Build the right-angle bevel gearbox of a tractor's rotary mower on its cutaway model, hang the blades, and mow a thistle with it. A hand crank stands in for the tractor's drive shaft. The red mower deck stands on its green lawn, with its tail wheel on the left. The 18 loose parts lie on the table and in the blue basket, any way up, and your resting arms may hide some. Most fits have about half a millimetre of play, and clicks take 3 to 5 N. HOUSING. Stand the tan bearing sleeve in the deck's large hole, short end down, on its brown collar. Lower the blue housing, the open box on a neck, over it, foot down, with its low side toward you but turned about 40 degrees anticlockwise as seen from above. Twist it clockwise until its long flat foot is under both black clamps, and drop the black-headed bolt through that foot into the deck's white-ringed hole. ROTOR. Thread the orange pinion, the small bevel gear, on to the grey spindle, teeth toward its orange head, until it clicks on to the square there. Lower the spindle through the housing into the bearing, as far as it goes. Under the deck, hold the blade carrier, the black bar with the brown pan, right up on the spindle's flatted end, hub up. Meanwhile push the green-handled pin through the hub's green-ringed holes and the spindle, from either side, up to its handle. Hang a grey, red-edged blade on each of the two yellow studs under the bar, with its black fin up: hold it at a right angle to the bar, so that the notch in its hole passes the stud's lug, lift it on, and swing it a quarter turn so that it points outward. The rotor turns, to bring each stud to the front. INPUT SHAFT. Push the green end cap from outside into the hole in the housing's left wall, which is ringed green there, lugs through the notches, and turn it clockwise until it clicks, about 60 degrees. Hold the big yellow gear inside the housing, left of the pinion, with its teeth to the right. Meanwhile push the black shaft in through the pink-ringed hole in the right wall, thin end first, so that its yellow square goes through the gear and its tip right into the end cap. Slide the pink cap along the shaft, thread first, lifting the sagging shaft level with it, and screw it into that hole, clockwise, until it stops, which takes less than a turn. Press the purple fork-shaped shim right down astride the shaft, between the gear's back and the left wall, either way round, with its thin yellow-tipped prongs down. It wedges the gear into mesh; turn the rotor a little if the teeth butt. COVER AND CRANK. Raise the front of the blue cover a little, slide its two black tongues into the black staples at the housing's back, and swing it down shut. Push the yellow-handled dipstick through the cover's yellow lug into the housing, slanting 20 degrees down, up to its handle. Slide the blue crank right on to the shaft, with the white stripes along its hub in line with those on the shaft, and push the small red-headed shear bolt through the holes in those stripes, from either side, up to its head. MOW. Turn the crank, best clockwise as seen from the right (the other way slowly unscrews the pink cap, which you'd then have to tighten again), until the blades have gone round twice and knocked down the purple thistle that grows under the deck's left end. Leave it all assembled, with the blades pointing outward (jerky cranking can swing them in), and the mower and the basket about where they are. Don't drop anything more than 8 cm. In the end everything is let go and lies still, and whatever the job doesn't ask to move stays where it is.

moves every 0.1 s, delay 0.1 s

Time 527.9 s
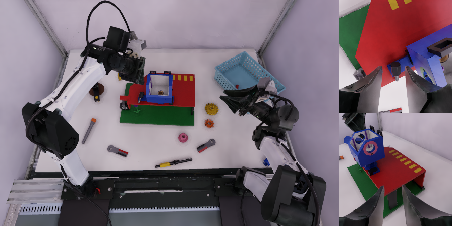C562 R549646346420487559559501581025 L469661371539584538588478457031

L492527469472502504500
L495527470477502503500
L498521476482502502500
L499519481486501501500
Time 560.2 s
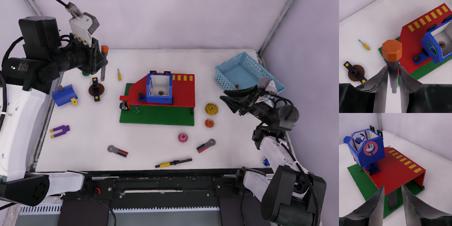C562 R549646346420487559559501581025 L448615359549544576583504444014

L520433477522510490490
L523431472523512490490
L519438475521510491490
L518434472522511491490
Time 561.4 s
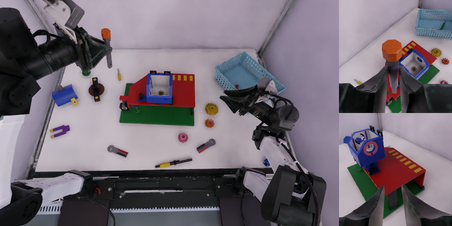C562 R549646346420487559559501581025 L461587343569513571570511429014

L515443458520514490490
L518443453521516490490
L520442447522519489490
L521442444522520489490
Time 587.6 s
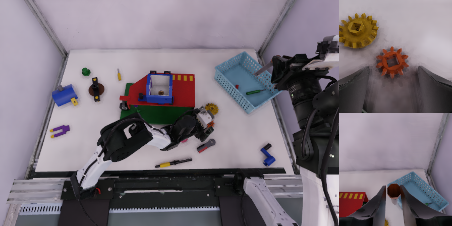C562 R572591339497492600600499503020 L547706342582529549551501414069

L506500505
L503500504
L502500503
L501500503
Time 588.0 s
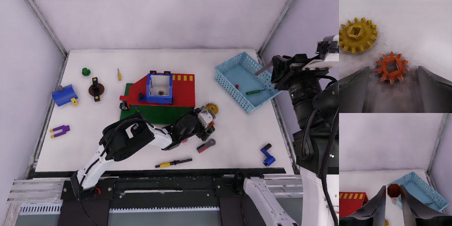C562 R572591339497492600600499503020 L548706343583528549551500414069

L501500503
L501500503
L501500503
L500500503
L500500502
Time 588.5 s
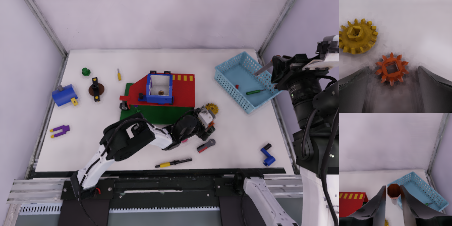C562 R572591339497492600600499503020 L549706343583527549551500414069

hold
hold
L499500501500499501460
L499500501500499501460
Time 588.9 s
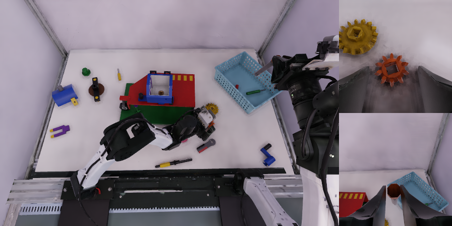C562 R572591339497492600600499503020 L549706343583526549551500414059

L499500501500499501460
L500500500500500501460
L500500500500500501460
L500500500500500501460
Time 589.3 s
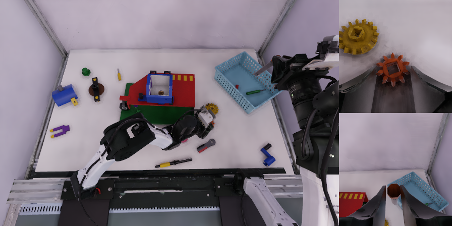C562 R572591339497492600600499503020 L549706343583527550552500414047

hold
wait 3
R487507505496495500490 L499492488497501501490
R474514510492490499490 L499484477495501502490
R474515511491489499490 L498484475495501502490
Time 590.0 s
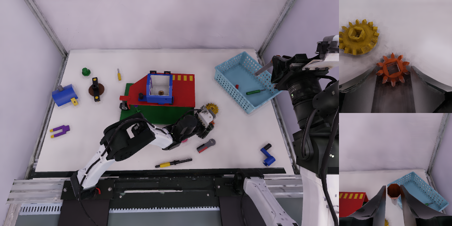C562 R569592339493493600600499506020 L549706343582528550552501415047

R469519509488488499490 L495470474495504497490
R469519504487488498490 L496456474495508490490
R466513498489487498490 L496450479496509487490
R463511494489486497490 L497443476496513483490
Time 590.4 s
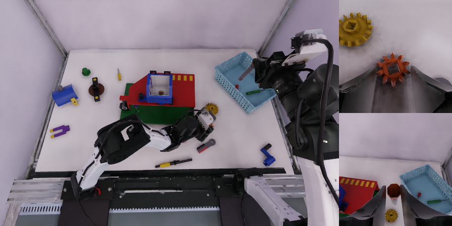C562 R559600344479506598598500521020 L547702337583531546549498413047

R464512492489486497490 L495442472496517480490
R469511491490488497490 L493450475497516481490
R468513488490488496490 L491448473498518480490
R466514485489487495490 L490443471499519479490
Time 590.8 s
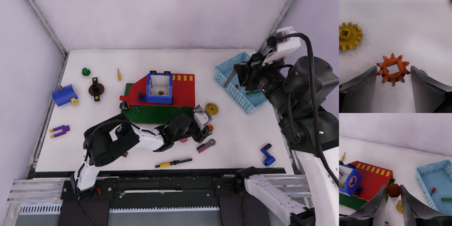C562 R548605343466517593594500535020 L544694332590525536539490408047

R470509485491488495490 L491445471500518480490
R471509483491488494490 L488441470501518480490
R472512481490488493490 L487441469502519480490
R474510480491489494490 L485450471502517483490
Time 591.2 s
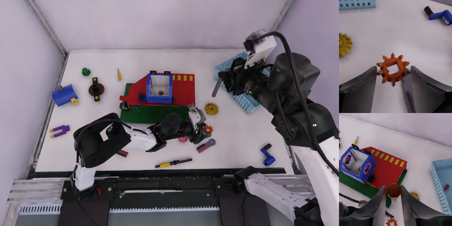C562 R536610340454528584588499548020 L541685325596515522525485404047

R473511478491488493490 L483452470502518483490
R474513476491488492490 L481455468502518484490
R477511477492489492490 L481461469501516486490
R476511474492488492490 L480461468502517487490
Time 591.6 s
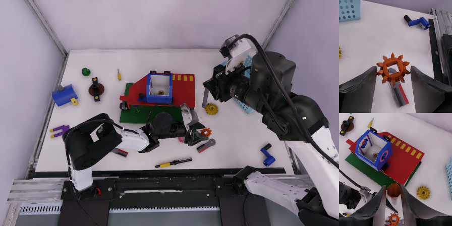C562 R525616335444540573579499561020 L536678319599506510511483402047

R478511472492488491490 L478461467502517487490
R484506476494490493490 L481466472502514488490
R483509474494489492490 L479468472502514489490
R484510472494489491490 L479470471502514489490
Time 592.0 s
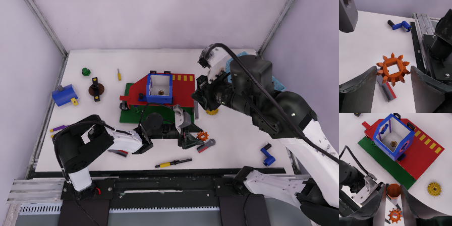C562 R518621328439549563571499570020 L532672313600499499499483401047

R481510467494487490490 L476473470502514490490
R483509468494487490490 L476473472503514491490
R493506477496492492490 L481475477503511492490
R499506481497494493490 L486479483503508493490
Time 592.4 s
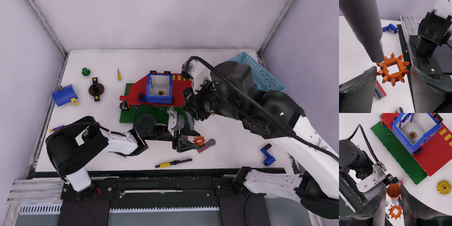C562 R510626320436558550560498580020 L528669308599495490489484402047

R502505482498495494490 L490484487502506494490
R502504483499495494490 L492488490501505496490
R502504485499496495490 L493489491500504496490
R505505489499497496490 L493490492500503497490
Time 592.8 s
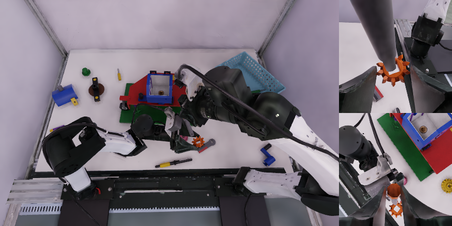C562 R508627316435561546556498583020 L527667306599493487486485402047

R507507492500499496490 L493490493500503497490
R509509493500499496490 L494491494501502497490
R510512492500499496490 L496491496501502497490
R510510493 L498495498
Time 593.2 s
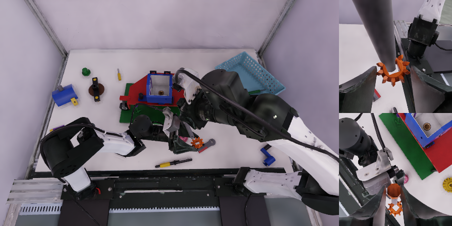C562 R509630315436563544556498583020 L526665305598490484483486402047

R509504494
R506500495
R504497497 L500502500
R504497497 L500502501
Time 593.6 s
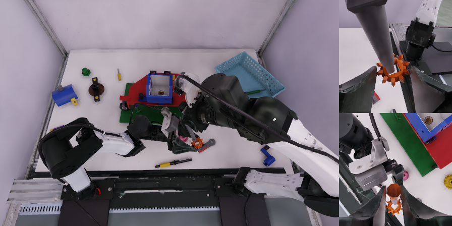C562 R510632314437564544556498583020 L525664304598489483482487403047

R504498497 L500502501
R504498497 L500502501
R504498497
R504499498 L500502501
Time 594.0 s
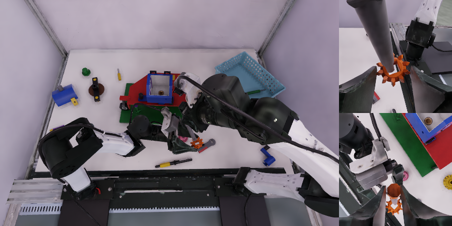C562 R510631314436563544555497583020 L525664304598489483482486403047

R503500499 L500502501
R502502499 L500502501
R501503499
R501503499
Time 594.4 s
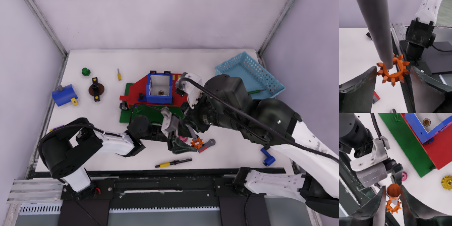C562 R511631313436562545555496584020 L525664304598489484482486403047

R501503499
R501503499
R501502499
hold
hold
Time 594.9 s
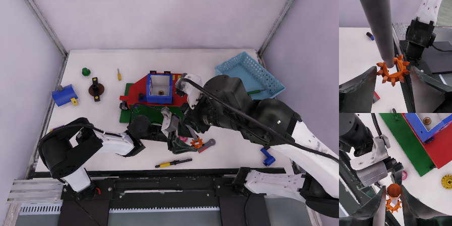C562 R511631313437563545555496584020 L525664304598490484482486403047

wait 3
L501497502
L501493504500500499490
L500489505
L499484505
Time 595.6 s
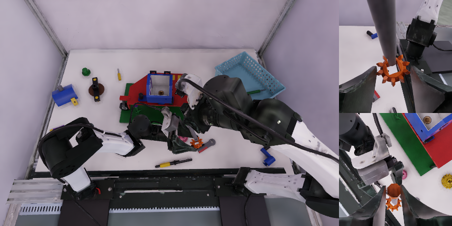C562 R511631313437563545555496584020 L525665305598491485483485403047

L500484502
L501484500501502497490
L502488499501502498490
L503491499
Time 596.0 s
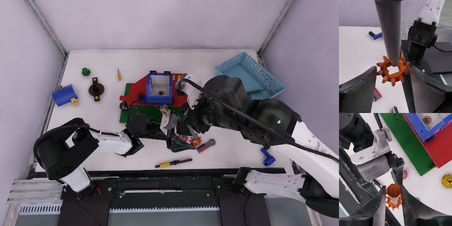C562 R511631313437563545555496584020 L524663306598491485484485402047

L503490500
L503489500501502498490
L503489500501501497490
L502490500501501497490
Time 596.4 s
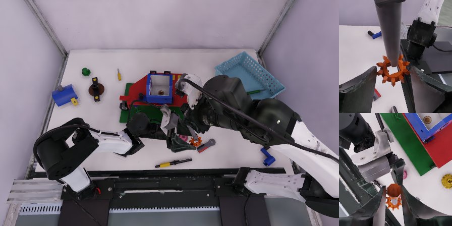C562 R511631313437564545555496584020 L525663306598490484483485403047

L501494500
L500496500
L500496500
L500497500
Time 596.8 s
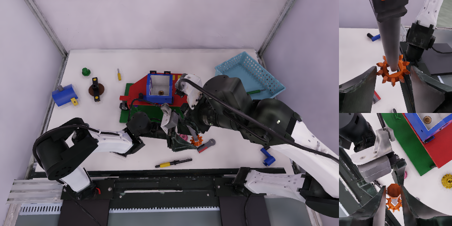C562 R511631313437564545555496584020 L525662306598490483482485403047

L500498501
hold
hold
hold
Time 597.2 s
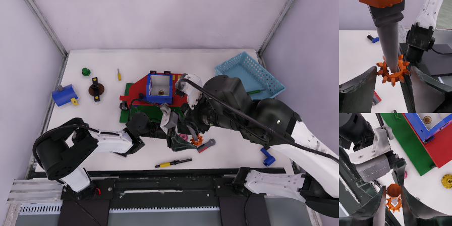C562 R511631313437564545555496584020 L525661306598488483482486403047

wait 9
L499499501
L498496502
L497494502501500501490
L497492501
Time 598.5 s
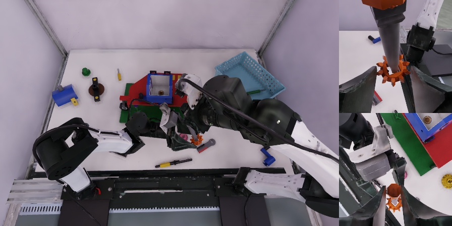C562 R511631313437564545555496584020 L524661307598488484483486403047

L496490500
L496490500
L496490500
L496491500
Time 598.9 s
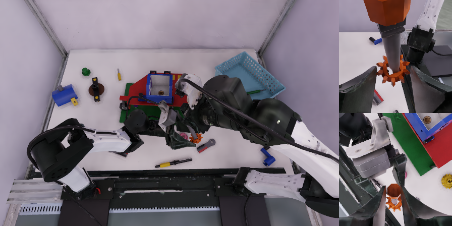C562 R511631313437564545555495584020 L524658307598488484482487402047

L497492500
L497491500
L497491500
L497491500
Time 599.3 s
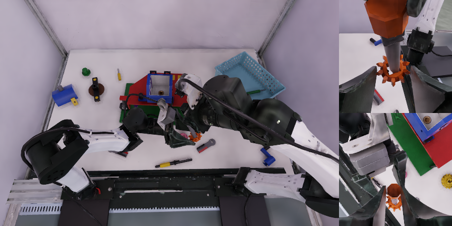C562 R511631313437563545555495583020 L523656308598489483482487403047

L496490501
L495489502
L496490501
L496491501
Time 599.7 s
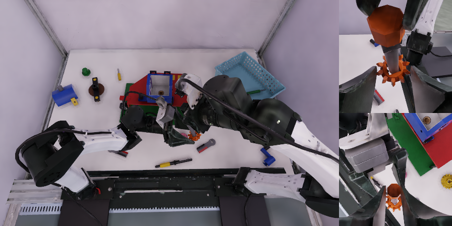C562 R511631313437563545555495583020 L522653308598488483482488402047

L496491501
L497492501
L496491501
L496491501
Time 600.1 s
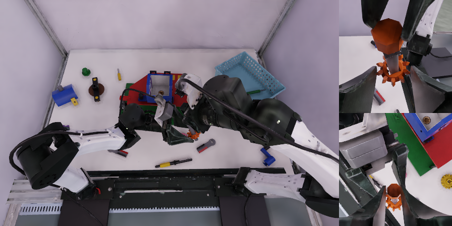C562 R511631313437563545555495583020 L521651309598488483482488402047

L496491501
L496491501
L496491501
L497492500
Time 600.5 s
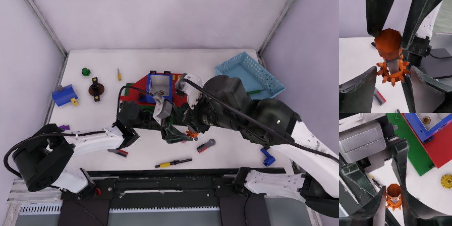C562 R511631313437563545555495583020 L520648309598488483481488402047

L496491500
L496491500
L496492500
L496491501
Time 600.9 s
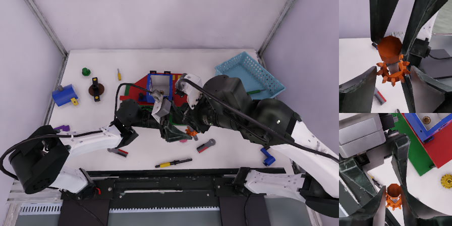C562 R511631313437563545555495583020 L519646310598488483482488402047

L496491501
L497492501
L496491501
L496491501
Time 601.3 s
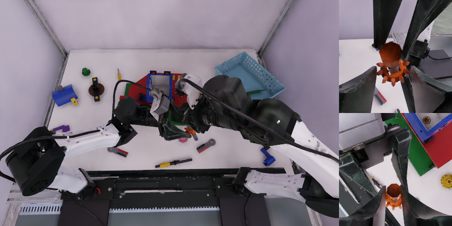C562 R511631313437563545555495583020 L518644310598488482481488403047

L496491501
L496490501
L496490501
L496491501
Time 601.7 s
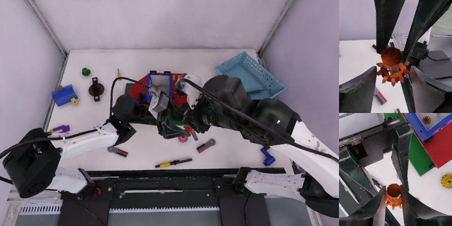C562 R511631313437563545555495583020 L517642311598488482481488403047

L496491501
L496490501
L497491501
L496491501
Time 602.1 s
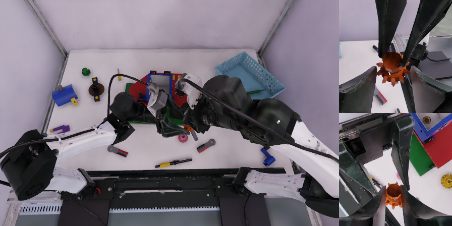C562 R511631313437563545555495583020 L517639311598488482481488403047

L496490502
L496490502
L497491502
R500502500 L497492501
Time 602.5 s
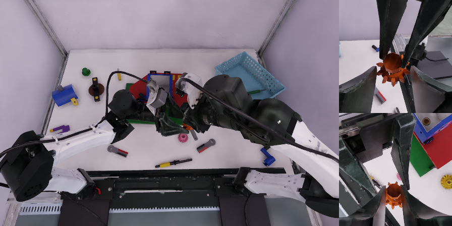C562 R511631313437563545555495583020 L516638311598489482480487403047

R501505499498500499490 L497489502
R502507499498500498490 L497486503500498498490
R502510499498500497490 L497484503501497497490
R503511499497500497490 L497483504502497497490
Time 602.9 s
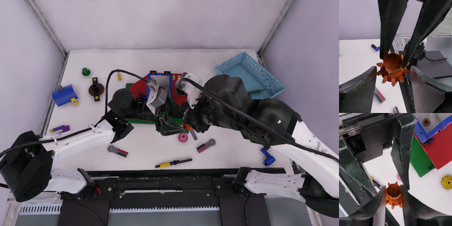C562 R511630314436562545555495583020 L516638311598490482480486403047

R504513498497500496490 L497480504503496496490
R504515498496500495490 L497477505504496495490
R505518497495500494490 L497475506504495494490
R505519497495500493490 L497474506505495494490
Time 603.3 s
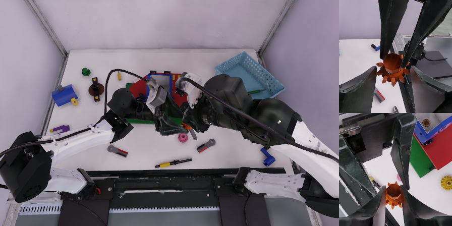C562 R511630314436562545555495583020 L516638312598490482481485403047

R506521497495500493490 L497472506505495493490
R506522496495500493490 L497472507505495493490
R506522496494500493490 L498472507506495493490
R506523496494500492490 L498471507506495492490
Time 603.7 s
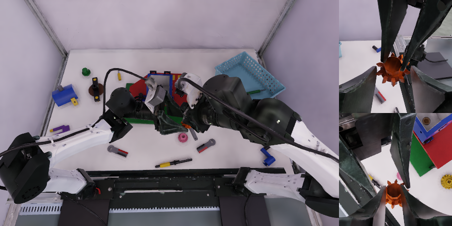C562 R511631314437563545555495583020 L515636312598489483481486403047

R507525495494500491490 L497468507506494492490
R508527495493500491490 L497465508507494491490
R508529495493500490490 L496462509508493490490
R508530494492500490490 L496461509508493490490
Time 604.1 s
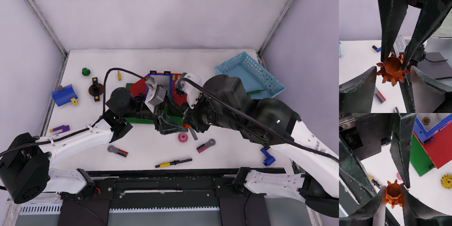C562 R511631314437563546555495583020 L515636312598489483481486403047

R508530494492500490490 L496461508508493489490
R509531494492500489490 L496462508508493489490
R509530493492500489490 L497462508508493489490
R509530493492500489490 L497462508508493489490
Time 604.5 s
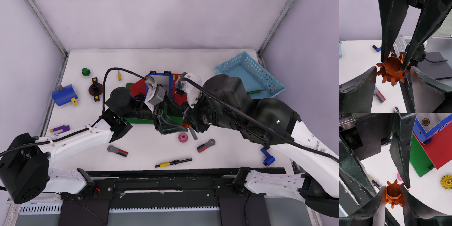C562 R511631314437563546555495583020 L515636312598489483482486403047

R509530493492500490490 L497462508508493489490
R510530492492500490490 L497463507508494490490
R510531491491499489490 L498465506508494490490
R500500500500500500490 L500500500500500500490
R500500500500500500490 L500500500500500500490
